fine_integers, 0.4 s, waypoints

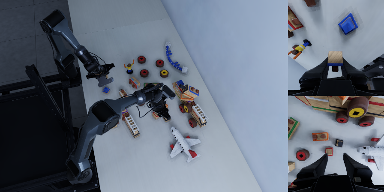R 418 -98 87, 23 8 -97, 35 -94 1, 48. L 185 235 65, 22 42 -88, -96 -7 -28, 31. Camera 180 -662 1129, 15 54 -83, 97 -26 0
41829,-9800,8705,-30343,-5496,-3766,4779,18474,23514,6518,-19976,17443,1588,3129

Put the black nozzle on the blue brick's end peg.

44534,-10343,5526,-30805,-2354,-4107,4876,13739,19352,7519,-29016,8945,1851,2018
